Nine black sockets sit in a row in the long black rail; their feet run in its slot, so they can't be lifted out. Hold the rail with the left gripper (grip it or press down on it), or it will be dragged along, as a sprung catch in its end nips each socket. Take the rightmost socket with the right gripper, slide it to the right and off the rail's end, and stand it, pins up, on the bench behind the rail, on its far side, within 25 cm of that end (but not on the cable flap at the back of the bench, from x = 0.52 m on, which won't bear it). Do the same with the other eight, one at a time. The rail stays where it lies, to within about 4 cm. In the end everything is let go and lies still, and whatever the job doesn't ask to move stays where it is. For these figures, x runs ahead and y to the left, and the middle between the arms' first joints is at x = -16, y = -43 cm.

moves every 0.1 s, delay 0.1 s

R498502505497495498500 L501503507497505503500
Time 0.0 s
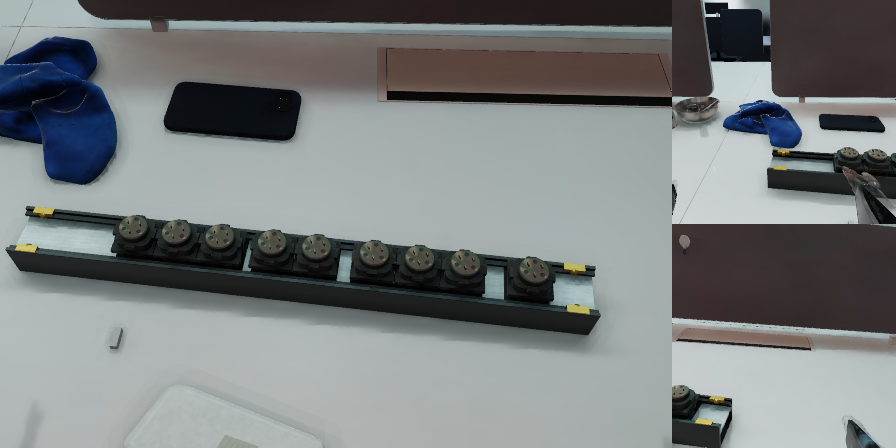C554 R574605294503500600600493497088 L426605296503497600600499497088

R496505510495490496500 L502507515494510506500
R490503516493481494500 L508506525493520510500
R485501521492475491500 L511504531492527513500
R483501524492471490500 L513503534492531515500
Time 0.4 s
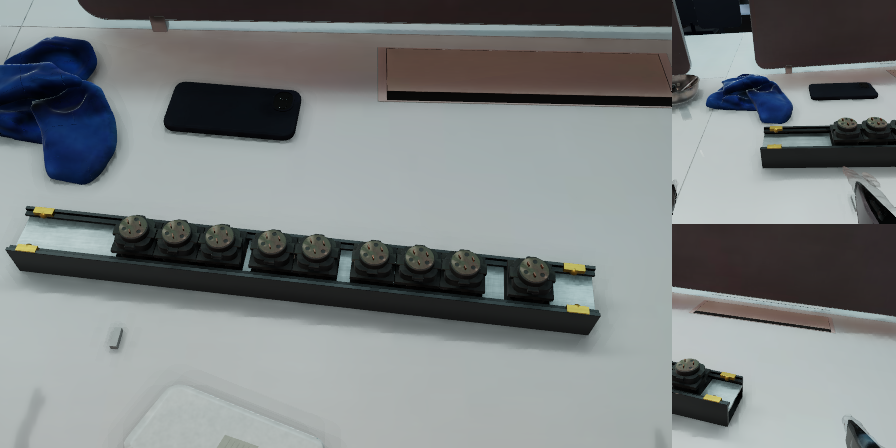C554 R573610299489513599599491512088 L425611303516513598598503483088

R483502525492471489500 L513505535492532516500
R484503524491471488500 L511510534491531517500
R485506523490471488500 L510514533489530517500
R486511522488471489495 L510518531487530516500
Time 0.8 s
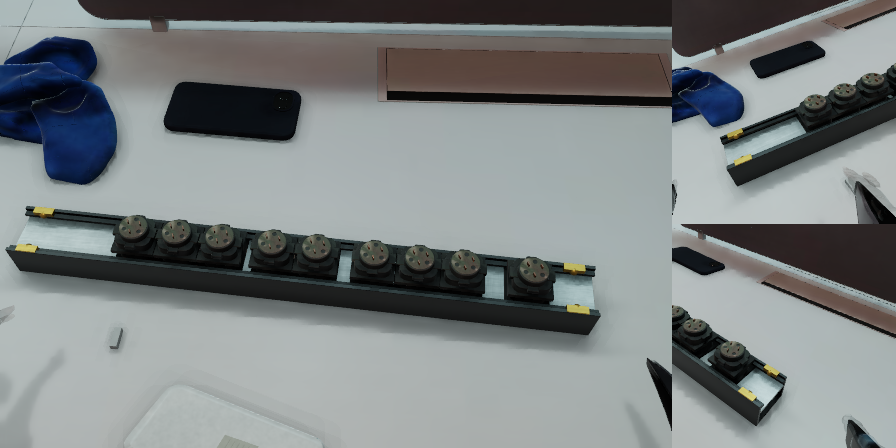C554 R568612310458530585586485548088 L427614318547533582583515447088

R486513521487471489495 L511520530486530516500
R486513519487470489495 L511520528486531515500
R485514517487470490500 L510519526486531514500
R485514516486471490500 L509519525485530514495
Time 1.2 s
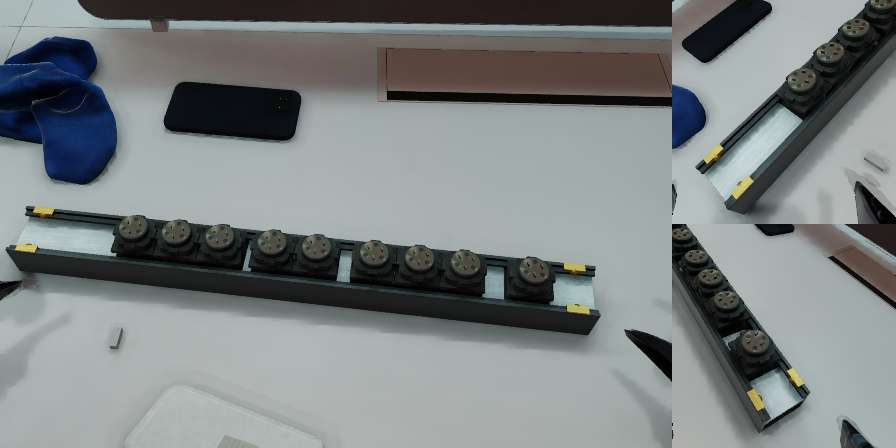C554 R564617321437551559561485577082 L429621333563556553554516418088

R485513515486471491500 L509519524484529515495
R487512513486473491500 L508517521484528514500
R489512510487475492500 L507515518485526513500
R492508504490481494500 L505510509488520509500
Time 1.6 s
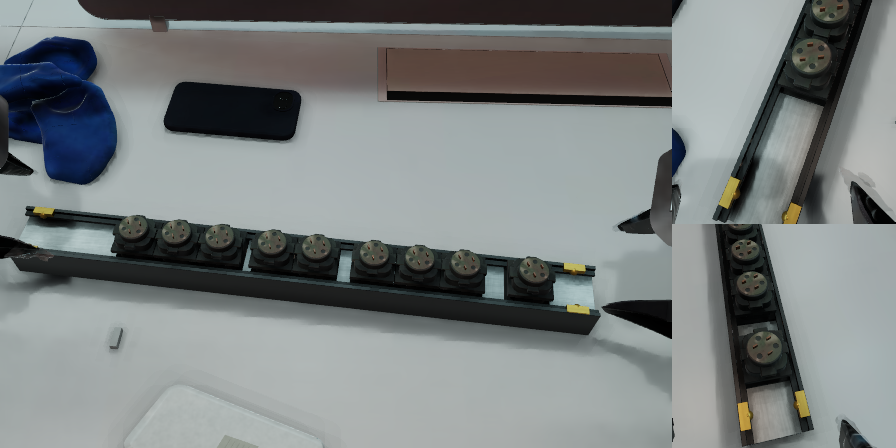C554 R560622330430566526529494595081 L431628348563575518519507402084

R494504500492487496500 L505506502490514506500
R496500497495493498500 L503500496494507502500
R498499495498497500500 L503498493496503500500
R499498495 L503496495
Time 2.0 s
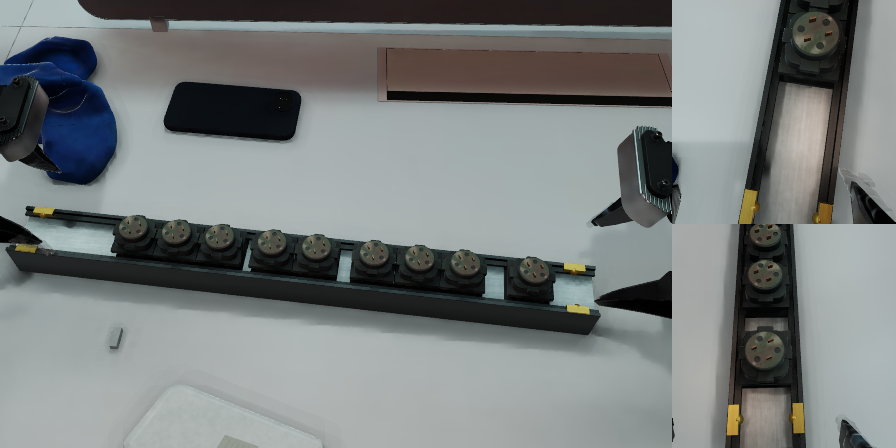C554 R558624332431571511515500599081 L431631351558581502504499400084

R498498496 L503497496
R498497497 L503498496
R498497497 L503498496
R499497497 L503497497
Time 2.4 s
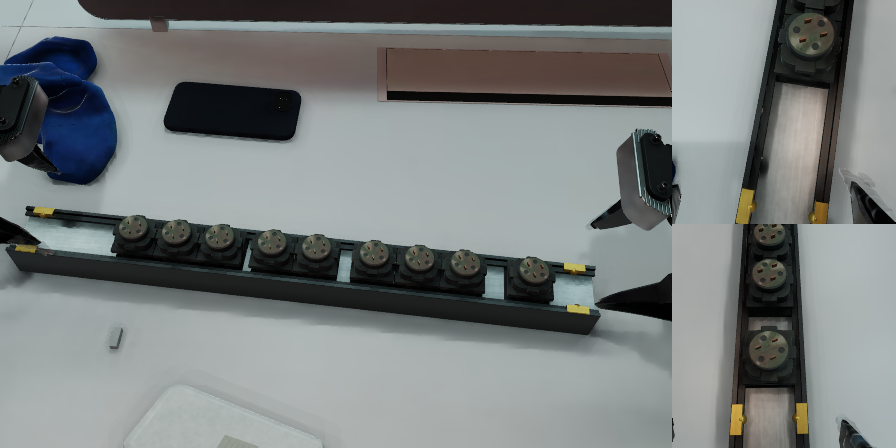C554 R558625332431571510514500599081 L431631350558581501503499400084

R499497499 L502498498
R499497500 L501498499
R499498500 L501498500
R499498500 L501498500
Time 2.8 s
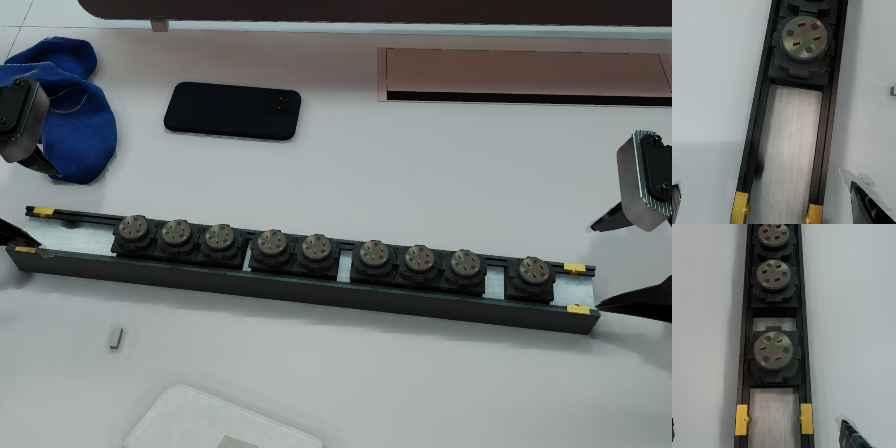C554 R558624331431571509514501599081 L432631350559581500503498400084

L501498500
hold
hold
hold
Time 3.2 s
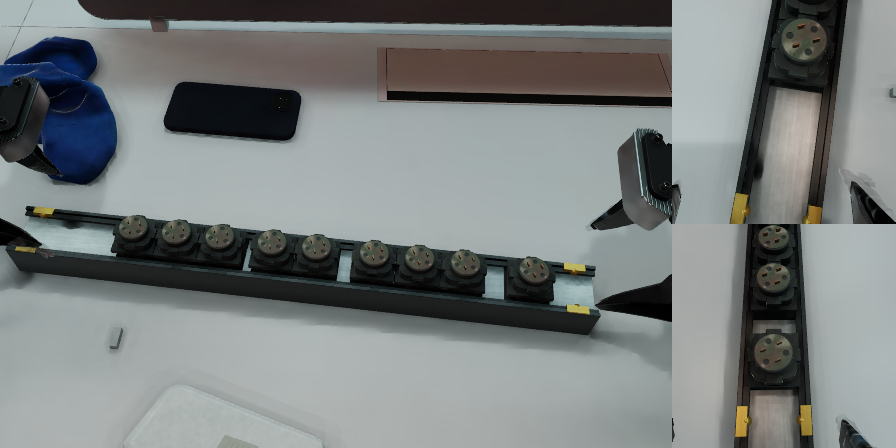C554 R558624331430571509514501599081 L432631350559581500503498400084

R498505502500500500489 L506505498500505495500
R495511504500499500489 L511512495500509491500
R488517507499498500484 L513522494499511490500
R482523508499498500489 L513527494499511490500
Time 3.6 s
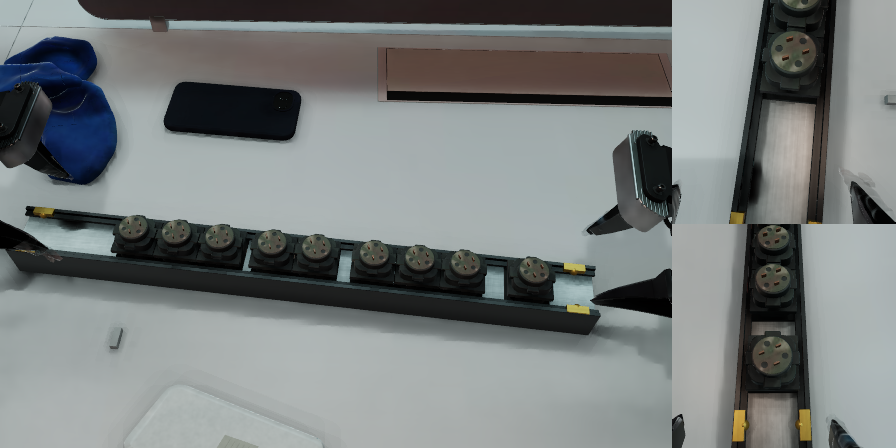C554 R556625332430571509513500599068 L435633349564576496496498400084

R479519507499499500493 L508523496499507494493
R479515506 L504517498500503497493
R483511504 L501510500500501499460
R486510503 L500505501500500500460
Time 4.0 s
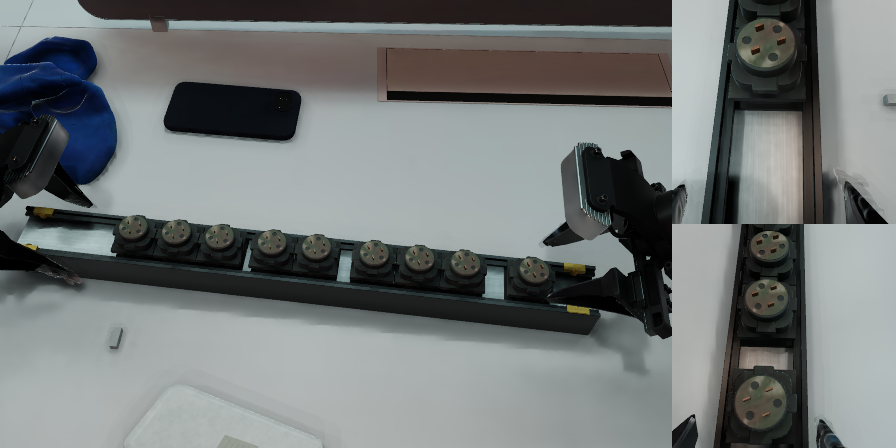C554 R548631334430571507511500599059 L437640347569571490488498401070

R491508502 L500503501500500500460
R494507502 L500504500500500500460
R497505501 L500504500500500500460
R499505501 L500504501500500500460
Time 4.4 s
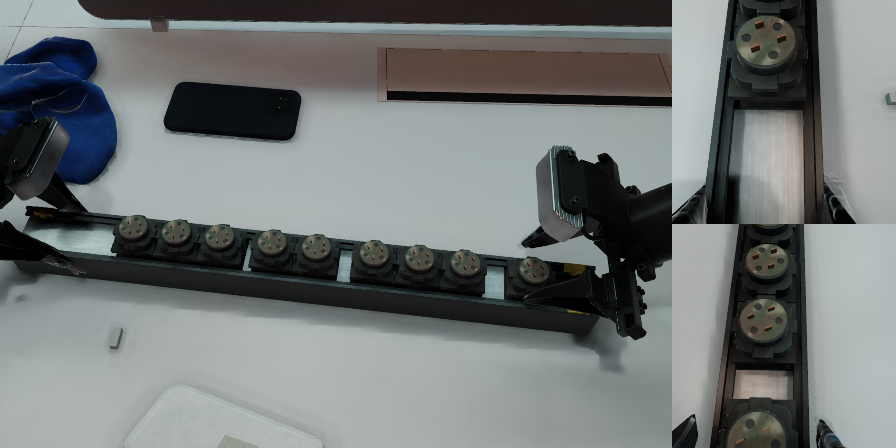C554 R545632335429570508511500599059 L437640347569571491488498401054

R501505500 L500504501
R501505500 L500503500
R501505500 L500503500
R501505500 L500503500
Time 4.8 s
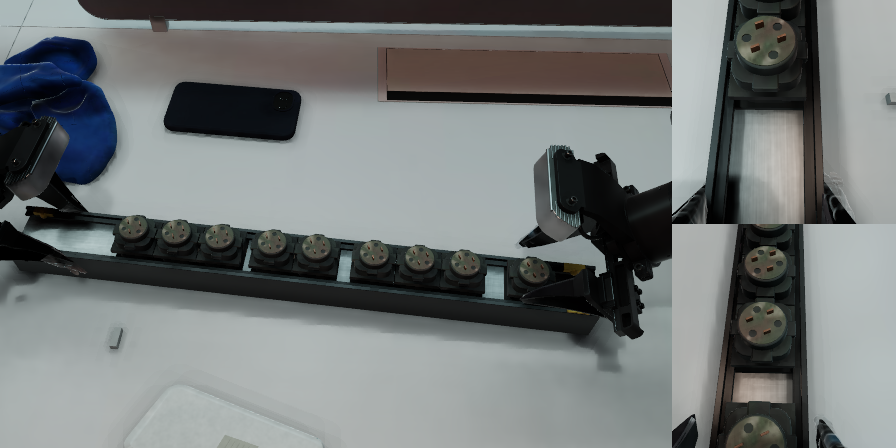C554 R544632335429570508511500599059 L437640347570571491488498401054

R501504500 L500503500
R501503500 L500503500
L500503500
L500502500
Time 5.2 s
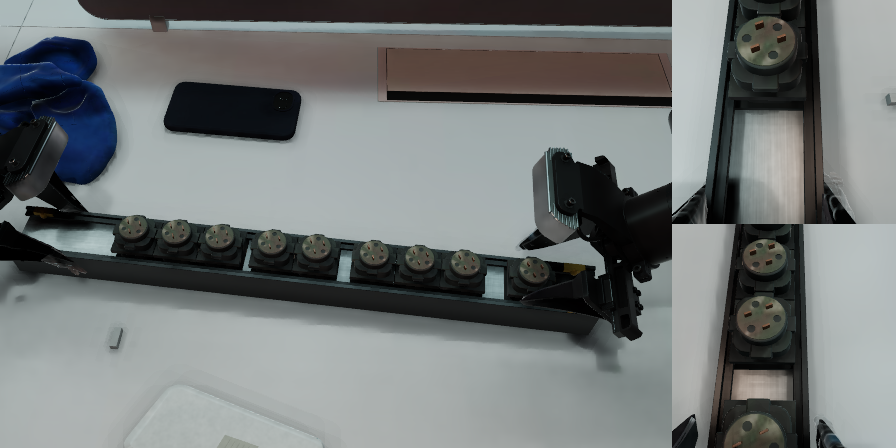C554 R544633335430571507511501599059 L437640347570571491488499401054

L500502500
L500503500
L500503500
L500502500
L500502500
R499499500500500500460 L500503500
R499499501500500500460 L500504500
R499499501500500500473 L500504500
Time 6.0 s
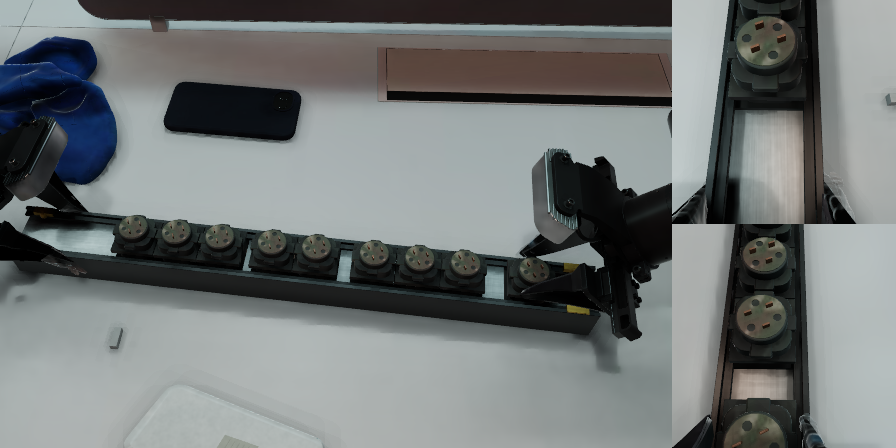C554 R544633335430571507512501599038 L437640347570571491488499401054

R500499500500500500486 L500504500
R511499498500500500486 L500505500
R523498495500500500486 L500507500
R535498494 L500507500
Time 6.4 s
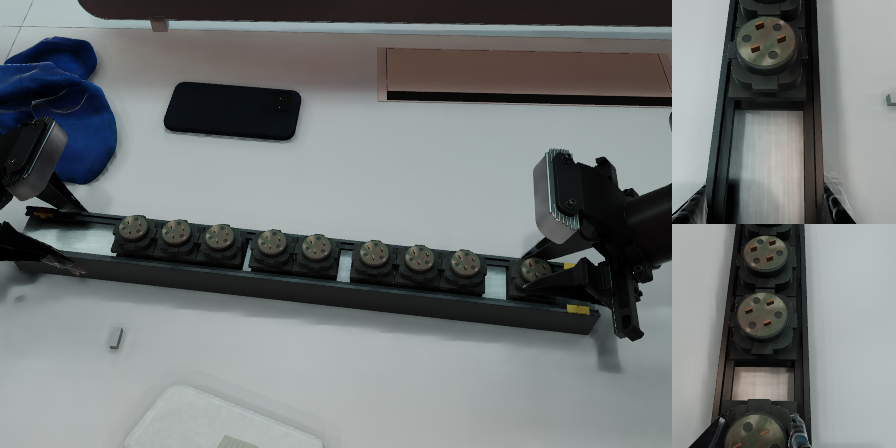C554 R546633334430571507512502599033 L437640348570570491489499401054

R540499494 L500506500
R540499493 L500503500
R547500493 L496499500499500503490
R553499497500502496490 L490500499499500504490
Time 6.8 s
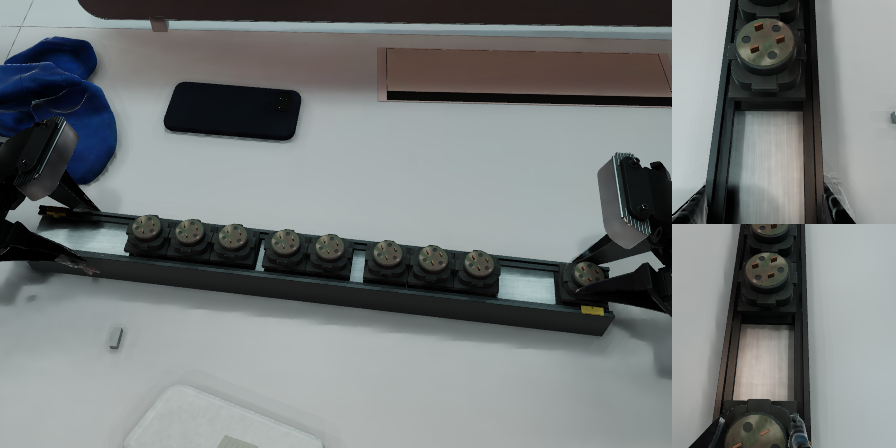C554 R559633333428569507511502599033 L441640348572569490487499401054

R550496499501503497490 L487500499499499504490
R525487519501510499490 L487500498499499504490
R504480537500518501490 L488500498499499504490
R481483552500523501490 L488500498499499504490
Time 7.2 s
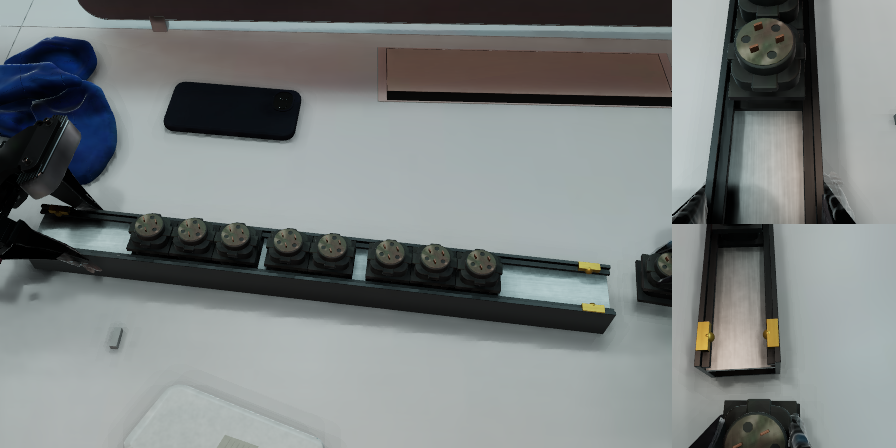C554 R575631337432572515521500598033 L441640348572569490487499401054

R469490557500525502490 L488500498499499504490
R463493560500525502490 L489500498499500504490
R464493562500526502490 L491500498499500504490
R466495562500527501490 L496500498
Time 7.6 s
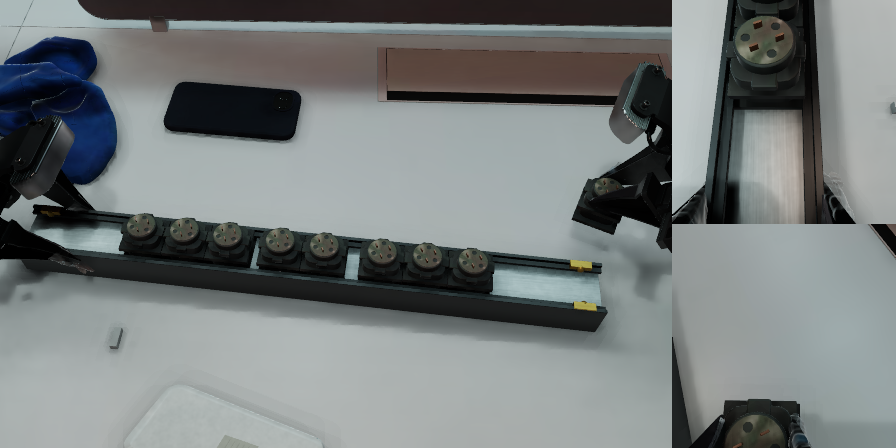C554 R562628358439572533548501588033 L439640348571570491488499401054

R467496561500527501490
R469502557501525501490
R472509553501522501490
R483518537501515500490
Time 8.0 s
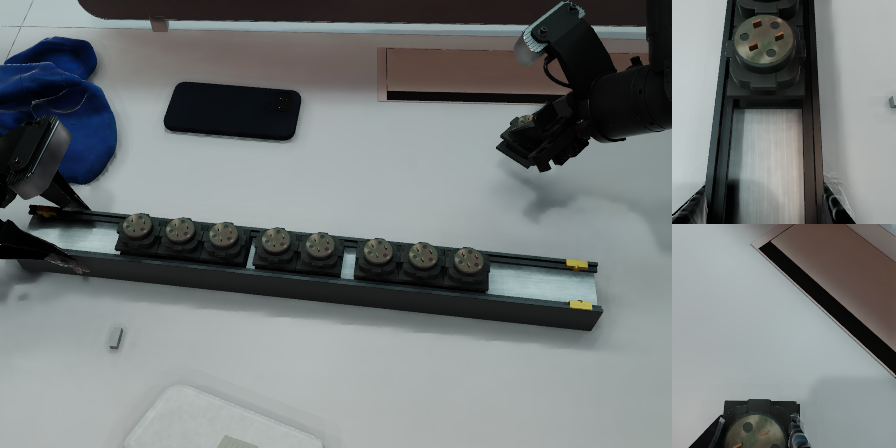C554 R549630379451572549572502569027 L438640348570571491488499401054

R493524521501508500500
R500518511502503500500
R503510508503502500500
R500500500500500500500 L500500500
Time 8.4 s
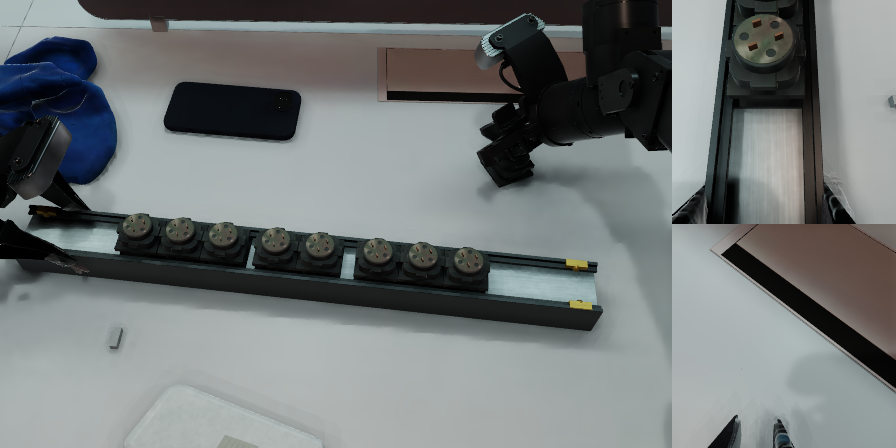C554 R544639386456573552578502563018 L438640348570571490488499401054

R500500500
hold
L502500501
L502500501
